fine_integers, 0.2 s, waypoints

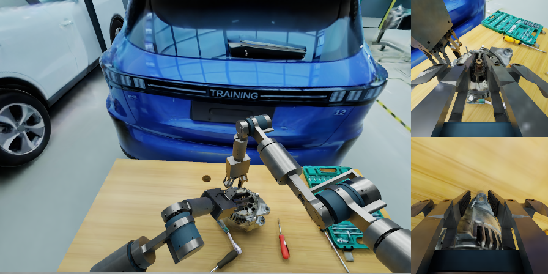R 526 -135 51, -2 -4 -100, 33 -94 3, 38. L 430 -150 160, 47 -61 -63, -79 -61 0, 14. Base. Camera 50 -2 818, 73 0 -68, 0 -100 1
52584,-13513,5094,30656,5233,-425,3830,43014,-14975,15972,22806,-11206,10797,1366,0,0,0

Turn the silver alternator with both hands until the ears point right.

52356,-12917,5095,30486,6061,-402,3330,43012,-14976,15972,22887,-11077,10855,605,-4,1,-2
